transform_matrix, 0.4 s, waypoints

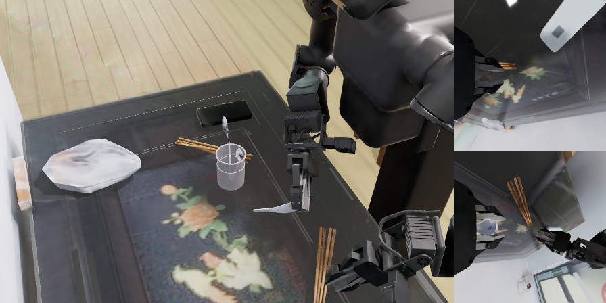R 232 120 119, 38 75 -55, 60 26 76, 36. L 244 321 91, 58 -28 -76, 65 -39 65, 23. Camera 666 810 1033, -25 -69 -68, -94 34 0
right matrix: -0.709 0.597 0.376 0.232 0.612 0.256 0.748 0.120 0.350 0.761 -0.547 0.119; gripper: 0.036
left matrix: 0.481 0.655 0.583 0.244 0.876 -0.393 -0.280 0.321 0.046 0.645 -0.763 0.091; gripper: 0.023

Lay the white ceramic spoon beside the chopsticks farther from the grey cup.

right matrix: -0.853 0.452 0.261 0.235 0.494 0.540 0.681 0.152 0.167 0.710 -0.684 0.073; gripper: 0.000
left matrix: 0.479 0.655 0.584 0.244 0.876 -0.393 -0.279 0.321 0.047 0.646 -0.762 0.091; gripper: 0.024
